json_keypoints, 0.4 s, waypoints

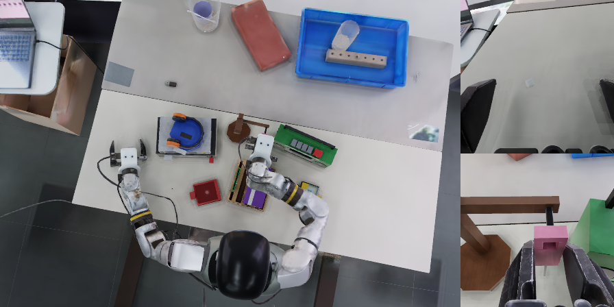R 374 -28 93, 82 -7 -57, -9 -100 -1, 20. L 310 410 31, 87 32 -36, 24 -94 -25, 81. Camera 106 41 1333, 16 2 -99, 14 -99 0
{"right": {"points": [275.8, -20.3, 161.7, 375.4, -8.5, 92.9, 372.0, -48.0, 92.6]}, "left": {"points": [205.1, 371.4, 74.5, 322.3, 362.7, 18.5, 297.6, 457.6, 43.5]}}

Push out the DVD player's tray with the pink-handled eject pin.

{"right": {"points": [263.8, -19.0, 162.0, 362.8, -13.3, 92.9, 360.2, -41.4, 92.6]}, "left": {"points": [205.0, 371.5, 74.5, 322.3, 362.8, 18.6, 297.6, 457.7, 43.5]}}
